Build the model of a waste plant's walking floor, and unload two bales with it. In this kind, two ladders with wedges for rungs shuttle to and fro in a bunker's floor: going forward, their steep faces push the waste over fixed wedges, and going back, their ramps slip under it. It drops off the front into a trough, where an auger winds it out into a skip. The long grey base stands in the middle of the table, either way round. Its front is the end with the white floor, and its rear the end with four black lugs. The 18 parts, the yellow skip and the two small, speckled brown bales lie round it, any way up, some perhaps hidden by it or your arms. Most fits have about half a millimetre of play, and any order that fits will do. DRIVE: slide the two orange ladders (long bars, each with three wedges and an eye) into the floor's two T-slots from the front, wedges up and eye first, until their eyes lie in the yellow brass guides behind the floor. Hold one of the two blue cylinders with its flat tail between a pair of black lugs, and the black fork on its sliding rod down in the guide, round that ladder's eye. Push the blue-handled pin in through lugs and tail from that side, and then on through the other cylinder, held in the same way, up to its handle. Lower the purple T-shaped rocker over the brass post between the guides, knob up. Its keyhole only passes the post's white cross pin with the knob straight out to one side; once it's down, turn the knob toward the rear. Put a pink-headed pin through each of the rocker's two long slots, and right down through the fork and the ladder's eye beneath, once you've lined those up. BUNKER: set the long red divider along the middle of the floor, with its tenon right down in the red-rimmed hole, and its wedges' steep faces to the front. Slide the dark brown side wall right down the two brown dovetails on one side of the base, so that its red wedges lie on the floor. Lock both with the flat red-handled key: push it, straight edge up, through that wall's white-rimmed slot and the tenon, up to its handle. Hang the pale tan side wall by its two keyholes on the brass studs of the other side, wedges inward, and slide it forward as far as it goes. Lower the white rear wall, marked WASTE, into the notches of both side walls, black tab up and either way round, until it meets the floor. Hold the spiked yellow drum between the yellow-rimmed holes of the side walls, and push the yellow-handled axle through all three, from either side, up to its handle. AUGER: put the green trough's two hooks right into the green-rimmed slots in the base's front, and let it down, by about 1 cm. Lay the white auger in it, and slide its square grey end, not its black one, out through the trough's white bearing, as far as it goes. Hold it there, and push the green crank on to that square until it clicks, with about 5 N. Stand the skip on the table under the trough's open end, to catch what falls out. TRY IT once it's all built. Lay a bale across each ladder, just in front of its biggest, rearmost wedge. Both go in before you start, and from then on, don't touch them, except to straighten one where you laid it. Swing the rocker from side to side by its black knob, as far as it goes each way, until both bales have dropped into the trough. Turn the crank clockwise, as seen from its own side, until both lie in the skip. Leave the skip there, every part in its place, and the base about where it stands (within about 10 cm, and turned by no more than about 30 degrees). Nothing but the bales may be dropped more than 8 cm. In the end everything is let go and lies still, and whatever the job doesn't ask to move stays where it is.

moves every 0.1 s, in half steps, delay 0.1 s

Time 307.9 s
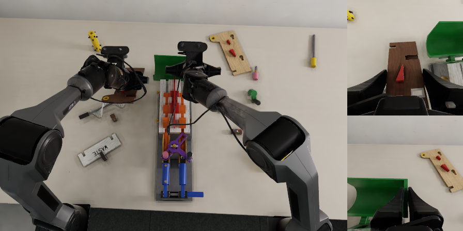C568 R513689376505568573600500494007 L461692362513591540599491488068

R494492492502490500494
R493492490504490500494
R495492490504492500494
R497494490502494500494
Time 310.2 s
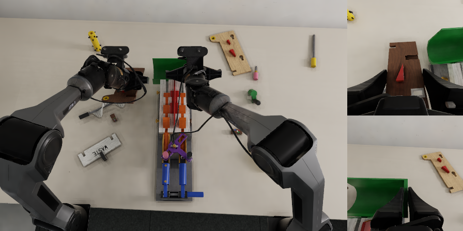C568 R512688373501564577600500499007 L461692362513591540599491488068

R498504496
R498508498
R498510498
R496512498
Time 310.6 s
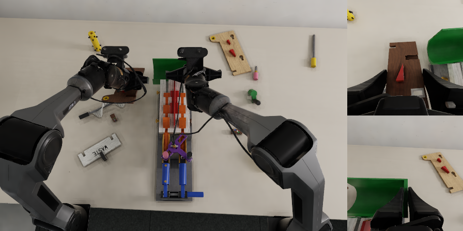C568 R512688373501563577600500499007 L461692362513591540599491488068

R496516500
R496514500
R498514500
R498514500
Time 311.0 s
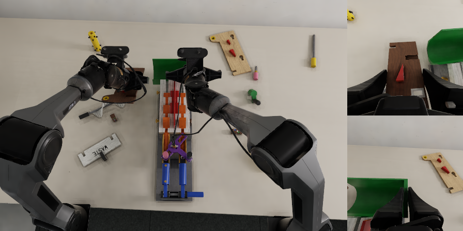C568 R512688373501563578600500499007 L461692362513591540599491488068

R498514500
R498514500
R498514500
R498514500
R500514500
R500514500
R500514500
R500514500
R500514500
R500514500
R500512500
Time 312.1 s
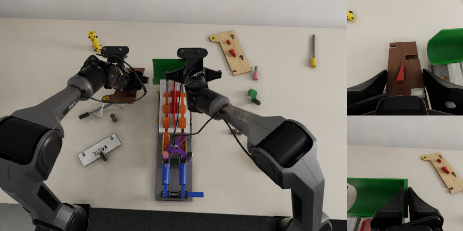C568 R512688373501563578600500499007 L461692362513591540599491488068

R500508498500500500494
R502504498504502500494
R502500496
R502496496506502500494
R500496496
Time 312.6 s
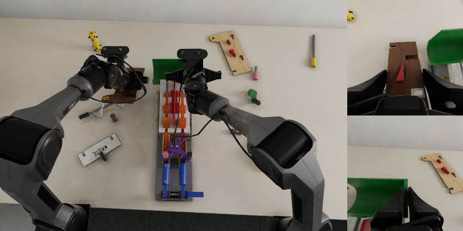C568 R512688372501561579600500499007 L461692362513591540599491488068

R500496494
R500498494
R500498494
R500498494
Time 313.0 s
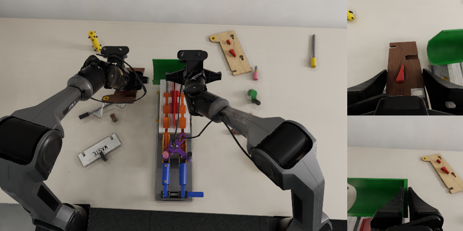C568 R512688372501560580600500499007 L461692362513591540599491488068

R500500496
R498502496
R498504496
R498504496
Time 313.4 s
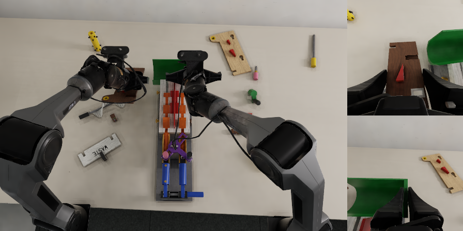C568 R512688372501560580600500499007 L461692362513591540599491488068

R500502498
R500500496
R498498496
R498498496
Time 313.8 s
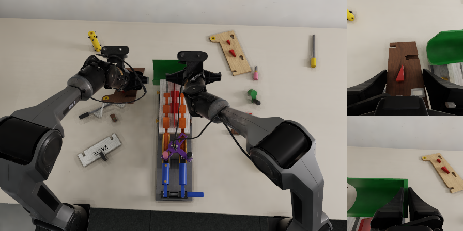C568 R512689372501560580600500499007 L461692362513591540599491488068

R498498496
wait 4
R500500500
R500502502
R498506502
R498508502
R500510504
R500512504
R500510504
R500508504
R500506504
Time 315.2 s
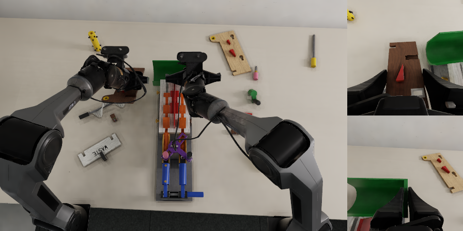C568 R512690372501560580600500499007 L461692362513591540599491488068

R500506504
R500506504
R500504502
R500504502
R500504502
R500504502
R500504502
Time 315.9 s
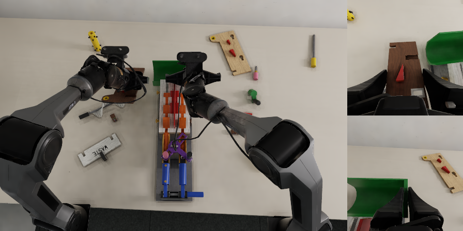C568 R512690372501560580600500499007 L461692362513591540599491488068

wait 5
R500502502498500500514
R498500502500500500514
R498498502500498500511
R502490502
R502486502
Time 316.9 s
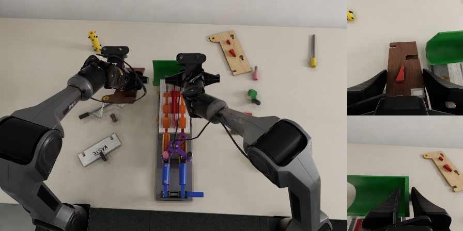C568 R511692372501561579600500499020 L461692362513591540599491488068

R502486502
R504486502
R504486502
R502488502
R502488502
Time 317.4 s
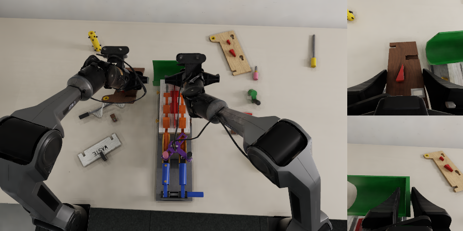C568 R511692372500561579600500500020 L461692362513591540599491488068

R502492502
R502494500
hold
hold
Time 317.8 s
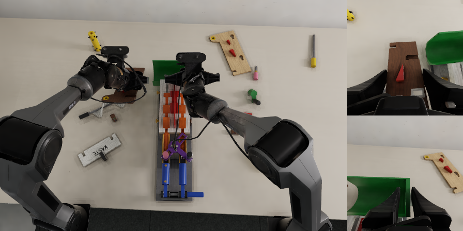C568 R511690372500560580600500500020 L461692362513591540599491488068

hold
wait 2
R499490488 L499494514510510507490
R497480474500498500500 L498488530521522513490
R498474464 L498482542529532518490
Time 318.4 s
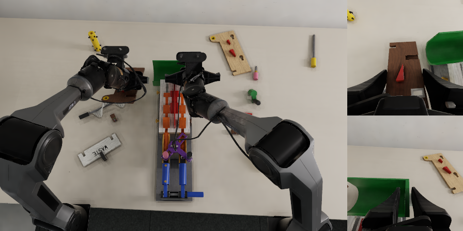C568 R511689372500560580600500500020 L461692362513590541599492486068

R496478458 L499478548533536520490
R508482454496502498500 L503478548533536522490
R517484451494506496500 L504478546533536522490
R543492452487510489500 L506478544531538522490
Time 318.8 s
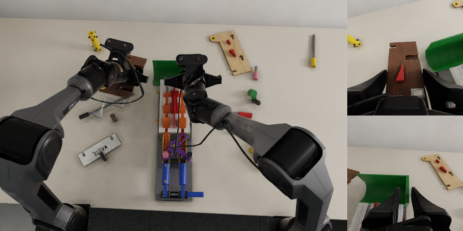C568 R511684366500560580600500500020 L461688369513584553595506468068

R564498453483514481500 L508478542531538522490
R582506456475516475500 L510478538529536522490
R588510459470514472500 L510476538529532520490
R574512468475510477500 L508482530523524517490
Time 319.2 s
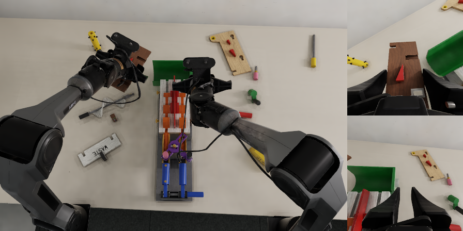C568 R520681359511566575599490494020 L463684375516576563585522452068

R579510470471508478500 L512480529525526517490
R582508466465504476500 L514476529529530518490
R561508475471502482500 L511482523523524515490
R555502473469496484500 L513480523523524517490
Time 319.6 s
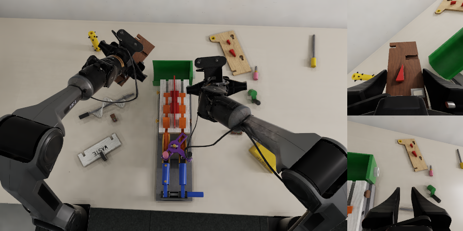C568 R532682354523574563597475494020 L465681379519569570574536444068

R551496471465492488500 L515482521523524517490
R548488469459484490500 L519476523529530520490
R544484470458478492500 L523470525531534522490
R533482472462472498500 L527470523533536522490
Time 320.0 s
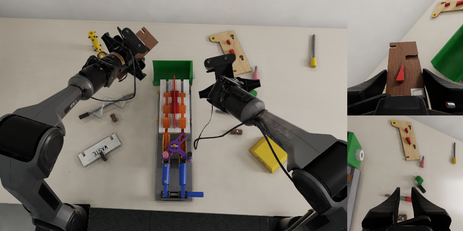C568 R541681348527583548594467505020 L467677382523562575563550440068

R523480475464466504500 L529472518531536522490
R511476479470462510500 L533474514531536520490
R503472482475460513500 L535474510529536520490
R493468488481458515500 L534474508531534520490
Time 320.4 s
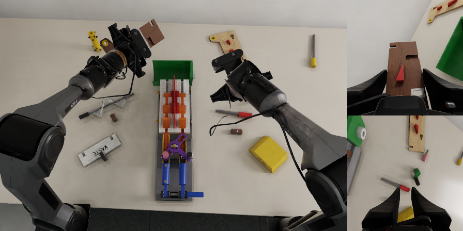C568 R545677344518592534592472528020 L471672385530551580543568440068

R490466493485456519500 L534474506531534520490
R484462497491454521500 L536474504533534522490
R480460501497454522500 L536474500531532520490
R476456505503454522500 L538476496533534522490
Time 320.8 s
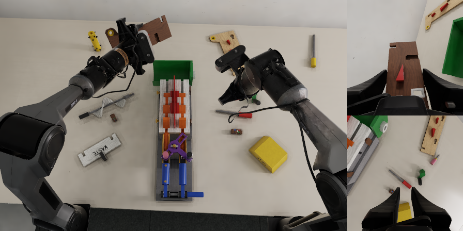C568 R544672341502596527584484552020 L477667386540542582524581447068

R474454507505456524500 L540476494533534520490
R473450511511456523500 L542478490533534520490
R471448514515458525500 L541478488533534520490
R469446518519458525500 L541480484533534520490
